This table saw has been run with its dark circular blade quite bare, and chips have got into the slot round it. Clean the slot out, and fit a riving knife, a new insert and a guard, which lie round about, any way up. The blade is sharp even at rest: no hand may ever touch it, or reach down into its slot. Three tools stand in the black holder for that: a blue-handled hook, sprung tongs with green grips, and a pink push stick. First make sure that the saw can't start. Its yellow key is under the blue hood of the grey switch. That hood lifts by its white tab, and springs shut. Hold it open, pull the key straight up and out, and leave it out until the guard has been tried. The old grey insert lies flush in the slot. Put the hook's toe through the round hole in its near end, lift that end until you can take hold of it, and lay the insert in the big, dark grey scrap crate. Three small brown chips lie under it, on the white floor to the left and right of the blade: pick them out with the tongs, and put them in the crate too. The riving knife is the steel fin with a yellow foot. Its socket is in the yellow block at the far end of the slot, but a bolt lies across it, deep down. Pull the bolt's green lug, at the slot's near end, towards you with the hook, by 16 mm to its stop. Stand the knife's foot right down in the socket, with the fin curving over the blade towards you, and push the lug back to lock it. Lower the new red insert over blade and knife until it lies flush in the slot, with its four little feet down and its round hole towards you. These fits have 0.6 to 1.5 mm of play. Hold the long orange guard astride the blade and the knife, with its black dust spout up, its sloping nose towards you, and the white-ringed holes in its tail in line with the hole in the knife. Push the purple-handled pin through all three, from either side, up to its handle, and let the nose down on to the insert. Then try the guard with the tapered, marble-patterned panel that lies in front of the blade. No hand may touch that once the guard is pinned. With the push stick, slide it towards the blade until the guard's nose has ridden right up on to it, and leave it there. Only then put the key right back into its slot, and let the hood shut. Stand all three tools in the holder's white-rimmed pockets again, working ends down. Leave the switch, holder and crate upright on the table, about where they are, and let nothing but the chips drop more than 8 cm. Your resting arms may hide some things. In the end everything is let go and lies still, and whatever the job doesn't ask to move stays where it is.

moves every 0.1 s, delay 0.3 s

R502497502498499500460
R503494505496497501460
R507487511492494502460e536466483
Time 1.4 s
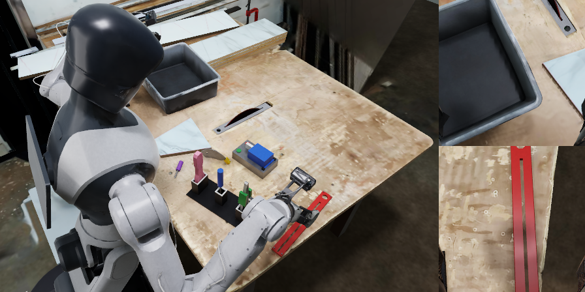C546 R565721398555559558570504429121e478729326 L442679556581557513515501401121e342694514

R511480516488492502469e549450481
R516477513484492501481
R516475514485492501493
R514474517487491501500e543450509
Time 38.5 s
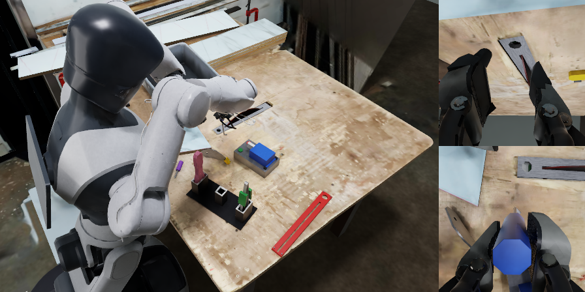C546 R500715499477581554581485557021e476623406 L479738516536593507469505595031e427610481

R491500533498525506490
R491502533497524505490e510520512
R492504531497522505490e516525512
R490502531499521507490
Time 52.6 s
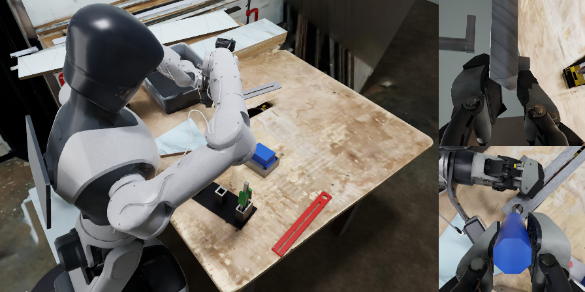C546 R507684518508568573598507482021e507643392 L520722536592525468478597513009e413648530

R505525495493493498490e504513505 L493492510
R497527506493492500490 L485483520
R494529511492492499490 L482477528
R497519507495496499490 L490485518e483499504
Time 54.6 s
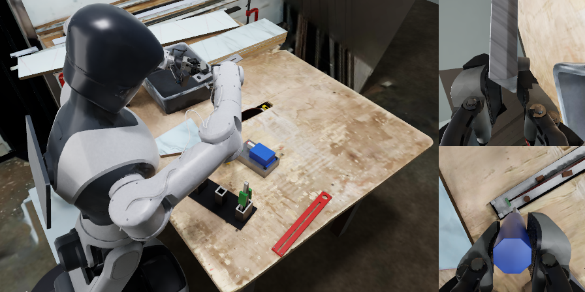C546 R504720524494584553599500510021e501659411 L486710566595532499469594511009e378637529

Re501506500 L469500516502489502493
Re501506500 L469501516502488502493
L468501516503488502493
R502500500 L469502515502489502493
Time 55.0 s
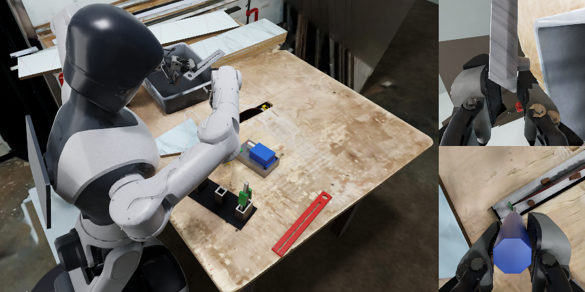C546 R503724525494585553599500511021e499662413 L473711572593534516465593508009e371633525

R503500499 L468501515502489502493
L468501516502488502493
L471501515502489502493
L482500508501493502493
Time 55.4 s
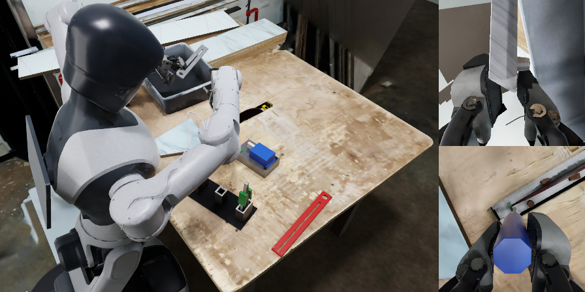C546 R503724525494585553599500511021e500663413 L460711579588536533461592505009e369627521

L485500507501495501493
L485500508501495501493
L484501508501494501493
L488499506501495501493e494499497
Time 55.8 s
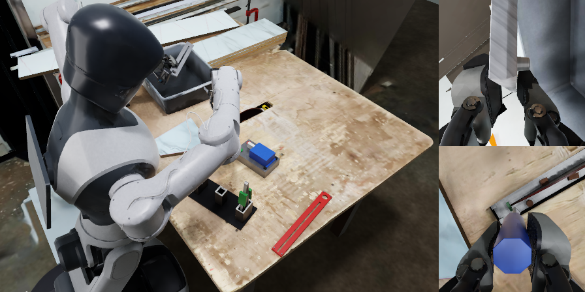C546 R503724525494585553599500511021e500663412 L450712584582537544458591501009e369624518

L490500504501496500493e492501498
L493499503
L494500502500498500493
L495499503
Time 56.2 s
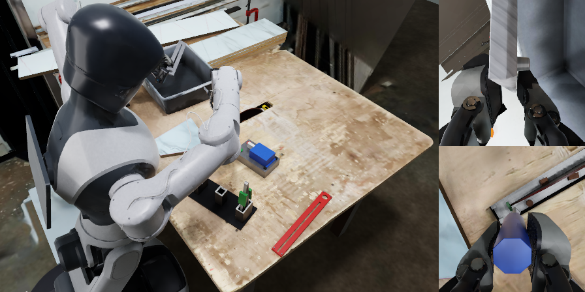C546 R503724525494585553599500511021e500663412 L444712587577538551457590500009e368623517

L495499503501498501493
L494499503501498501493
Re500506500 L494500502500498500493
Re501506500 L496500502
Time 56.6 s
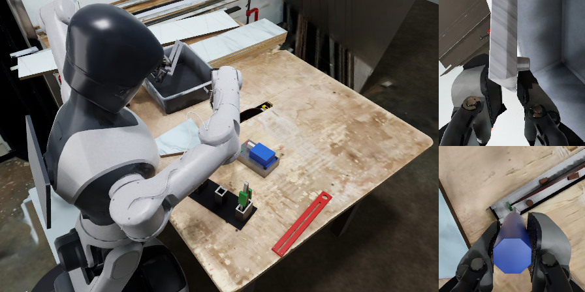C546 R503724525494585553599500511021e500663412 L442713588576537553457590499009e367623517

R498501501 L499499501
Le495502499
Le495502499
hold
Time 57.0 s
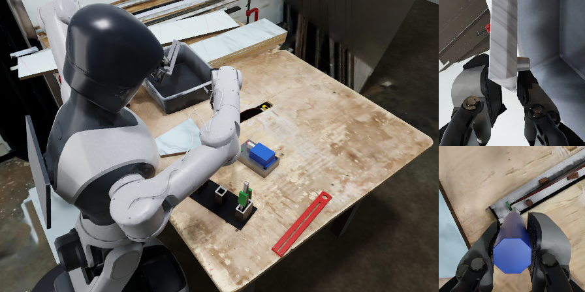C546 R503724525494585553599500511021e500665412 L440713589575538555456590498009e367623517

hold
hold
hold
hold
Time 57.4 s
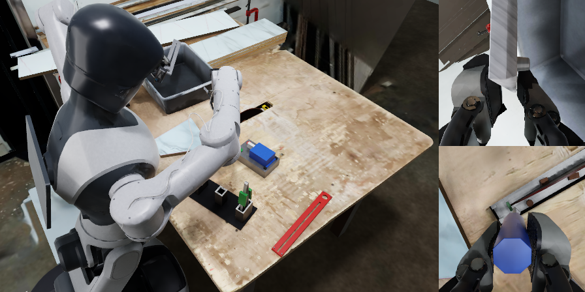C546 R503724525494585553599500511021e500665412 L440713589575537555456590498009e366623517

R500509500 L501501503498501508493
R500519500 L502503506496502515493
R500523500 L505497510497503517493
R499520499 L505499509496502517493
R499511500 L505499509496502517493
R500504500 L505499509496503517493
R497500498 L505500509496503517493
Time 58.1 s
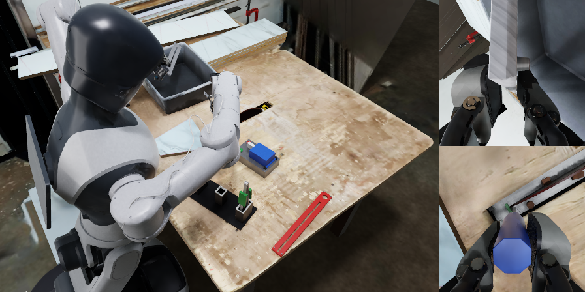C546 R503731525495584553599500510021e500668413 L440715591566556550438578493009e371619514

R494500496 L506502509497503517493
R492500495 L506505507497504517493
R491499495e504503496 L506508506497504518493
R490499495e504504496 L505512506498504518493
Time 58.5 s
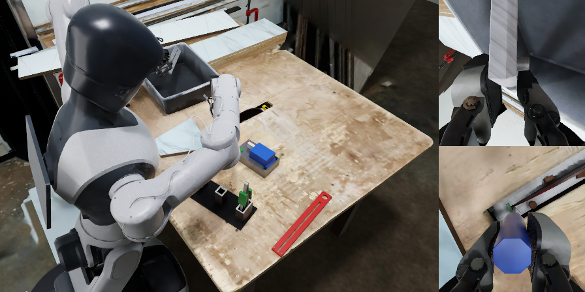C546 R502733525495585553599500510021e501669412 L441716594550575543420559491009e380616514

R489500495 L507515505499505518493
R493501497 L506519503499506518493
R496501498 L506521502499506518493
R498500499 L505523502499505516493
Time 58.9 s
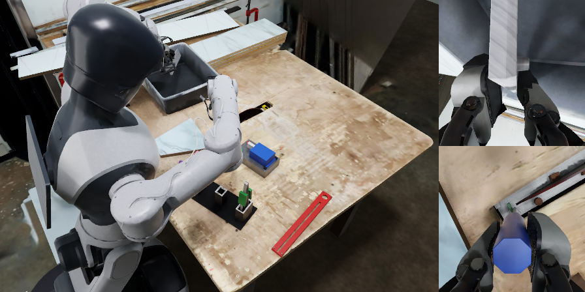C546 R500732523495584553600499510021e503669410 L442720596531588537407536493009e394617515

L505524502499505513493
L503525499496503507493
L501524496493501502493
L499524494488500501493
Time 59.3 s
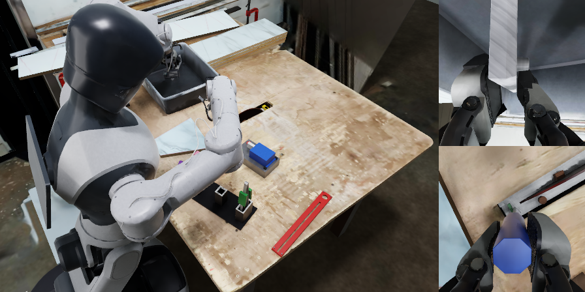C546 R499732522495585553599500510021e503669410 L444729597512593534401512500009e407622517

L499526490483500501493
L499517495489500501493
L498515497493499501492
L500516495493500500493e499516510
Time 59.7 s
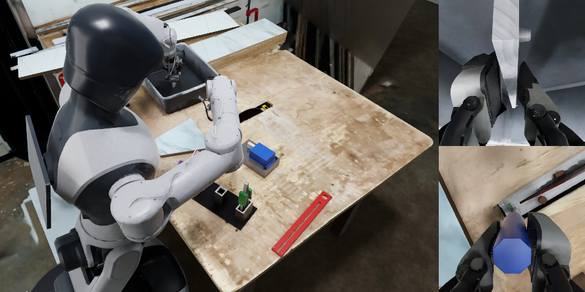C546 R499732522495585553599500510021e503669410 L445738594508597521400508501009e412630521

L499517495493500500492e498517510
L499511496495499500493
L499509497497499501492
L499509497497500500493
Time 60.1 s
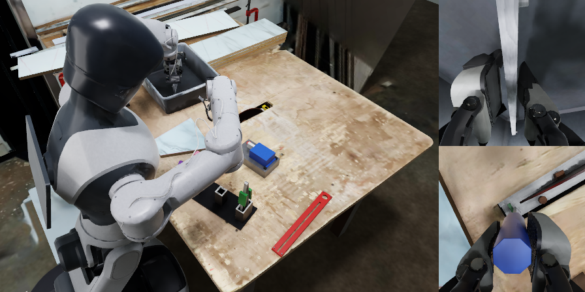C546 R499732522495585553599500510021e503669410 L445744593508599510400508500009e413637525

L499509496496500500493
L499508497496500500493
L500508497497500500493
L499508497497500500493
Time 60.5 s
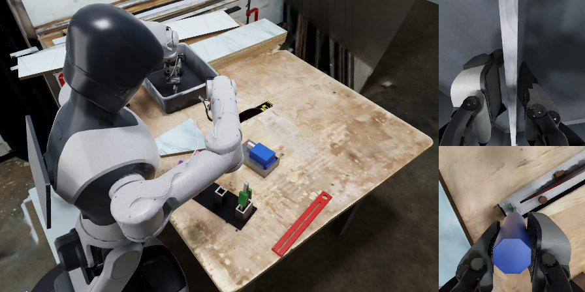C546 R499732522495585553599500510021e503669410 L445747592507600505400508499009e413640527

L500508496497500500493
L500506497
L500504497498499500527
L500502497498499500527
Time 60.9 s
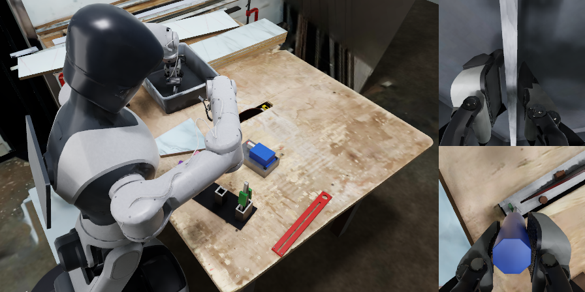C546 R499732522495585553599500510021e503669410 L444749592507600502400507499009e413643528

L500502499500500500520
hold
hold
hold
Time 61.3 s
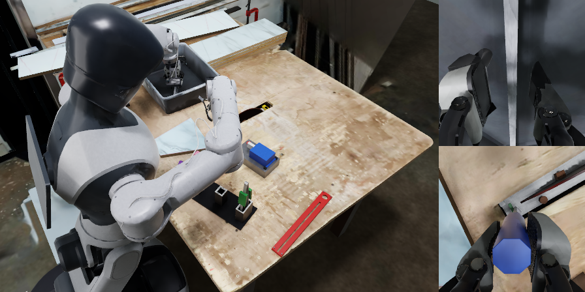C546 R498732522495585553599500510021e503669410 L444750591507600500400507498032e413644528

hold
hold
hold
hold
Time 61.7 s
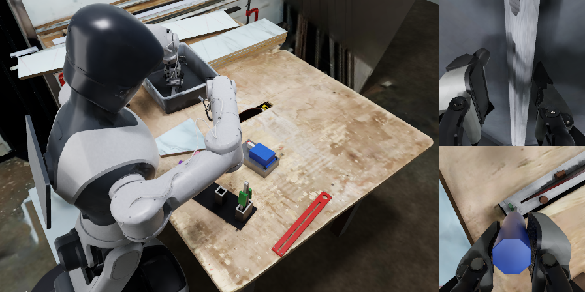C546 R498732522495585553599500510021e503669410 L444750591507600500400507498034e413644528

hold
R502495502 L500493500
R504491503 L500487500
R504477503 L500472501
R505466502 L499460501
R512461495501502499490 L500446502
R518462487501503499490 L499440502
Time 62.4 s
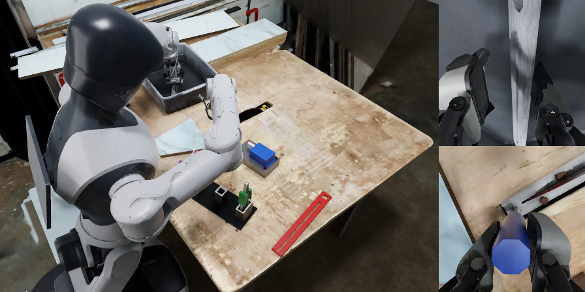C546 R498730523493585552599501511021e503668410 L444747591508600500400508499034e413641527

R529461475501505499490 L503447496501499498500
R536458467501506499490e523488465 L506457490502498495500
R542457461502507499490e524491460 L513473472502497490500
R542458459503507500490 L519482460502496486500
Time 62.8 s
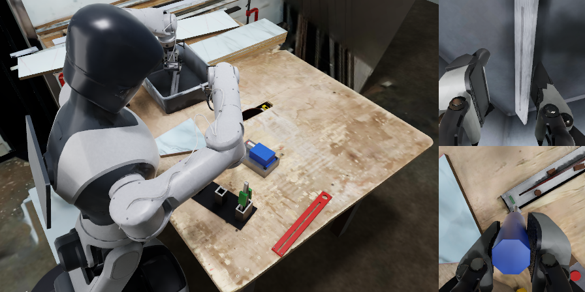C546 R501716519494585552599501510021e505661406 L445726590508600500400508498034e410631523

R544464454502507499490 L523489446501495482500
R546468452502508499490 L526491441503494480500e446475480
R548476450501509499490 L527494437502495480525e447484483
R549482448502509500490 L530493435501496480525
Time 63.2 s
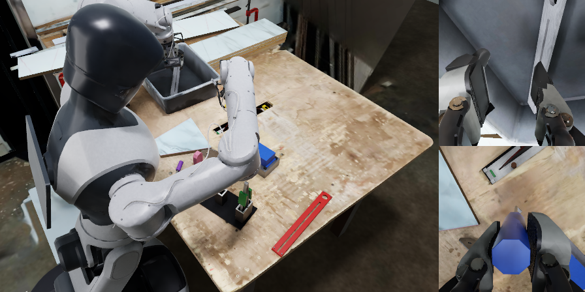C546 R514701503497585553600501503021e513657391 L452716578524597504403524494034e399618515

R549488447502508500490e510506452 L529495437500495483515
R550491446501508499490 L529497438499494485500
R549492446502509499490 L531499439498494487500
R549493446502509500490 L532501439497495489500e497507509
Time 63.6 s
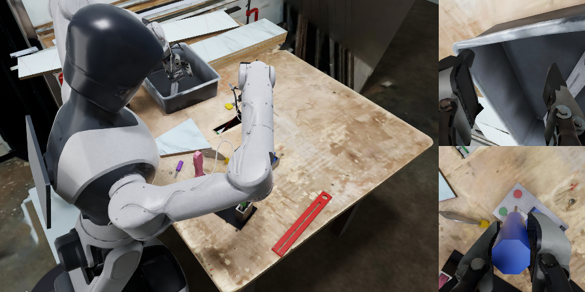C546 R531692483503584554600501494021e519655372 L464713554550586512415551487057e382611508

R550495445501509500490 L534503440495495492500e507510515
R549498445501509499490 L535505439493495493500
R549505445502509499490 L536506440493495494500
R549511444501509500490 L535508441493495496500
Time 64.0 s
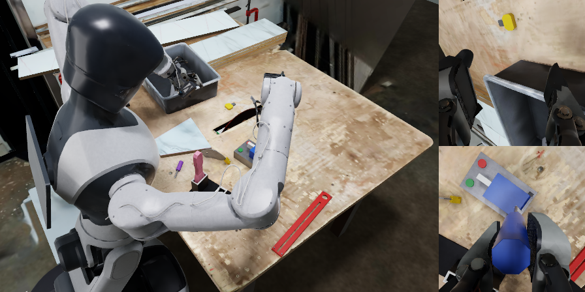C546 R548690462507583555599501485021e520657355 L477712531564575517428566477058e380611508

R545517449501509500490 L536508441493496497500
R541518453501509500490 L536509440493496497500e553513504
R532517462500507500490 L535507441492495498500e552515501
R527514468500506500490 L532507438490495499500
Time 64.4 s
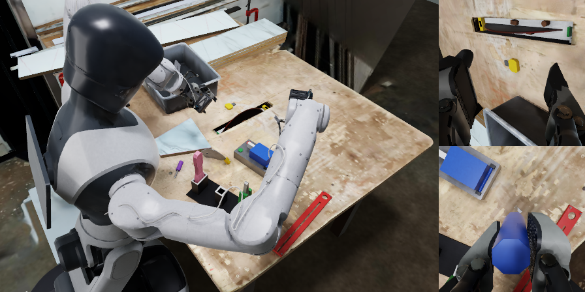C546 R566692442513582556597501476021e518661342 L492713508569570516438569464058e394614512

R519509479501504500490 L529505437489496501500
R515506484500503500490 L526505435488496503500
R509503491 L522502435487496505500
R506502495 L518502433486497507500
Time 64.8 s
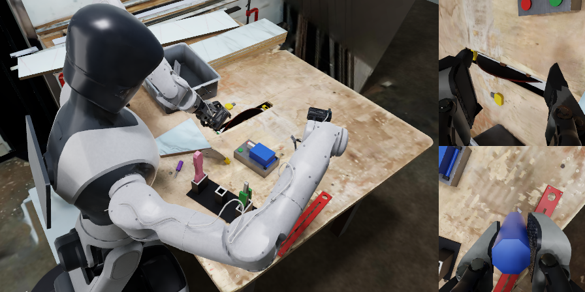C546 R576698429516582555595501470021e517664335 L506716484570570514444566450058e414619510

R504502496 L514500433484497509500e533520489
R504501496 L510500432483497510500e531522489
R504501496 L507500433482497511500
R504501496 L504500434482498513500
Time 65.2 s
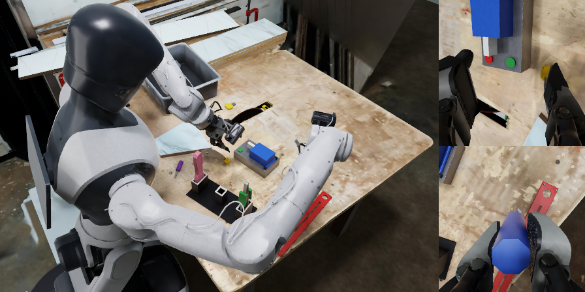C546 R578699427517582555595502469021e516665335 L514717458562578504442549435058e430624503

R504501496 L504499442484498511500
R504501496 L505499449486498509500
R503501498e498494498 L503500460489499508500e513503480
R502500499e498493498 L503499468491499506500e508498480
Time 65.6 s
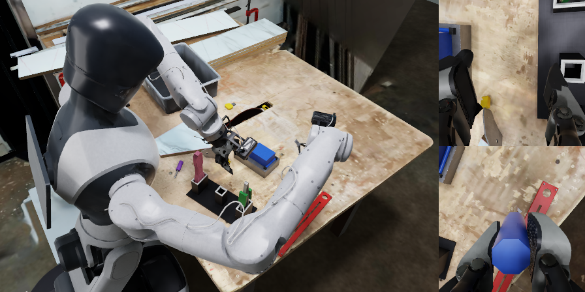C546 R578699427517582555595501469021e516664334 L515717431548586486440521423058e441632498

R502498499 L504499483496499503500
R501498500 L503500489497499502500
L502500494
L501500498e499496496
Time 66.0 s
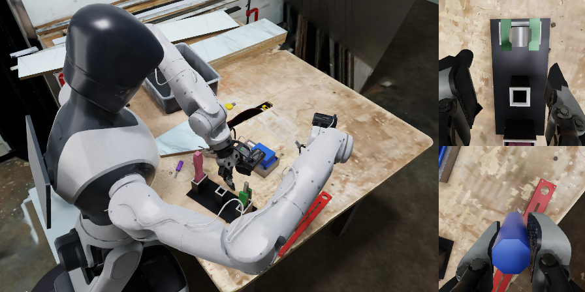C546 R579700426517582554595501468021e516663334 L516717415539588473440503420058e446634491

Le498494496
L502500502
hold
hold
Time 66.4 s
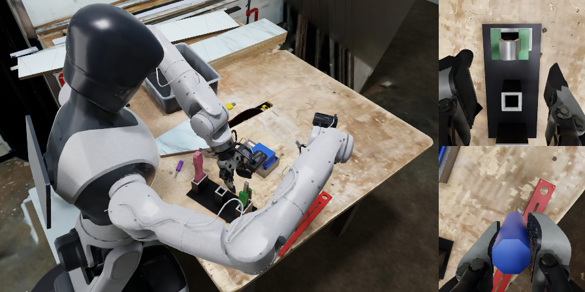C546 R579699426518582554595501468021e516663334 L516717413538588471440500420058e447634489

hold
L505509497
L508517494
L507520493
L506516495
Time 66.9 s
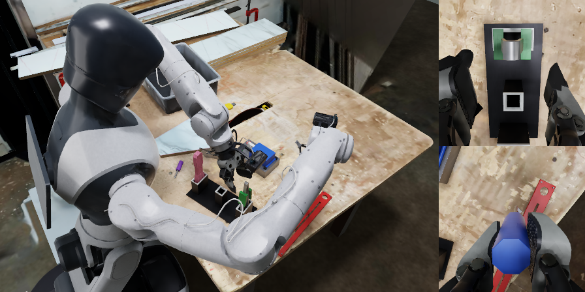C546 R579699426518582555595501468021e516663334 L517717413539588472440500420058e447634488

L504510497e503500491
L503508498e502498491
L504507499
L503507499
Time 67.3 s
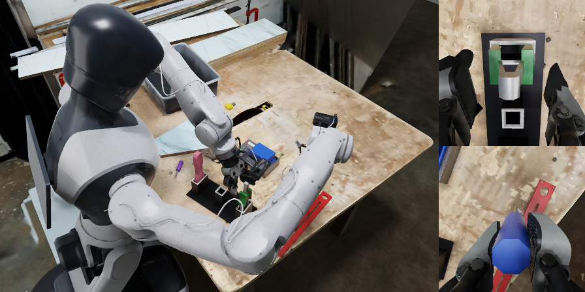C546 R579699426518582555595501468021e516663334 L520724410538588471440500420058e450637485

L502507498
L502506498
L502505498
L502505499
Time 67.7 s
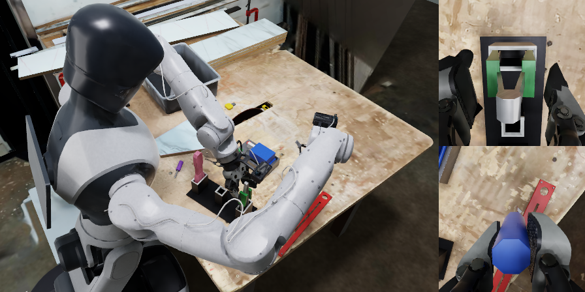C546 R579699426518582555595501468021e516663334 L521726409538588472440500420058e451638483

L502505499
L501504500500500500478
L500502500500500500477
L500501500500500500486
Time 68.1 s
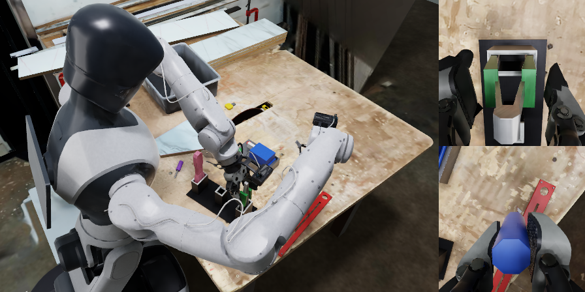C546 R579699426518582555595501468021e516663334 L522728409538588472440500420058e452639482

hold
hold
hold
hold
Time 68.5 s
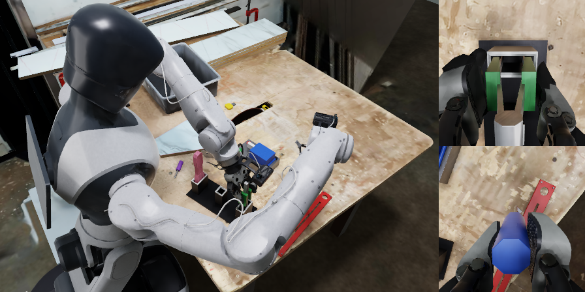C546 R579699426518582555595501468021e516663334 L522729409539588472440500420038e452639482

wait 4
L500494500
L500487500
L501469500
L502456500
L503455499
L503460499
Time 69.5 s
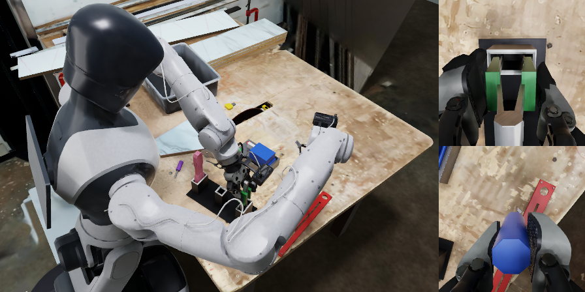C546 R579699426518582555595501468021e516663334 L521726409538588472440500420038e451638482

L501471504500501498500
L500479508501501497500e486479498
L494484522505500494500e479472503
L491484534509500491500
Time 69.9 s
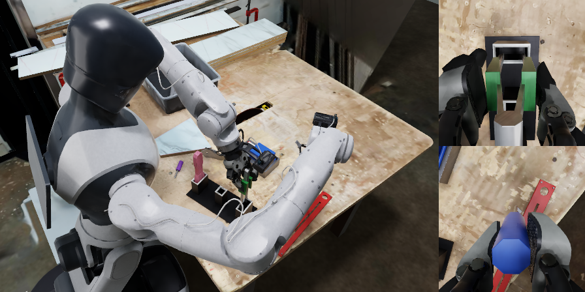C546 R579699426518582555595501468021e516663334 L521711409538588472440500420038e447631483

L486482548511501488500
L482480556512502485500
L482486563512500484500
L483493566511499484500
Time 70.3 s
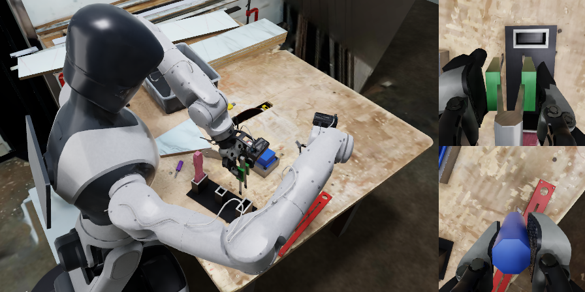C546 R579699426518582555595501468021e516663334 L518705419546586479440512421038e439622486

L485505567509499486500
L488513567507498486500
L490518567505498488500
L490519566504499491500
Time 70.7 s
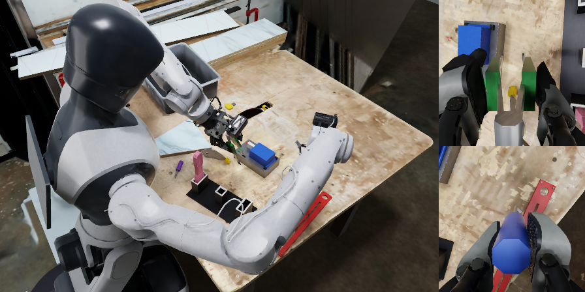C546 R579699426518582555595501468021e516663334 L513701445565576492446538425038e422614498

L493517567502500495500
L493516568501501499500
L496512570499503504500
L499508571498505508500e472517524
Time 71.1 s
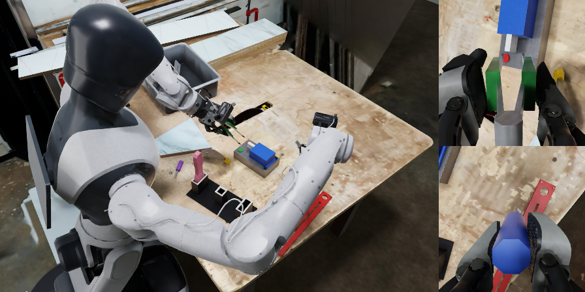C546 R579699426518582555595501468021e516663334 L509708471576564497453552429038e411617509

L503503574497506512500e483517520
L503503572496507515500
L505500565497507513500
L505501558497507513500
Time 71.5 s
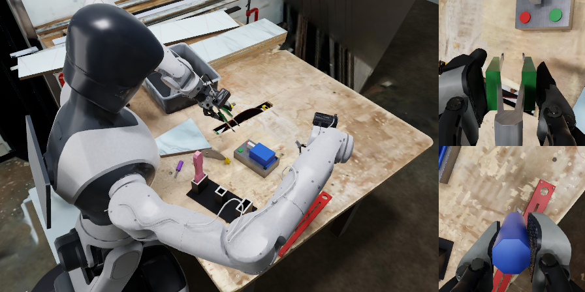C546 R579699426518582555595501468021e516663334 L506714497568572488441545433038e401622519

L504502545498505511500
L505501537499503507500
L503500522498503505500
L503499516499502503500
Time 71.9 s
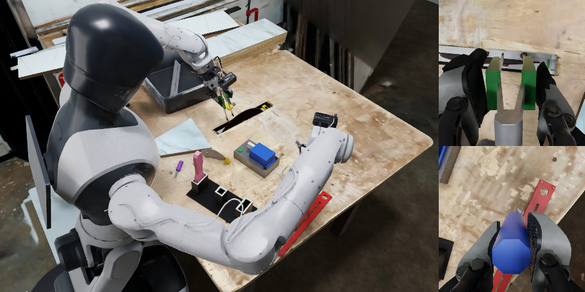C546 R579699426518582555595501468021e516663334 L506716521549584476425526439038e406627522

L503498507
L503497502
L502497499
L501497499
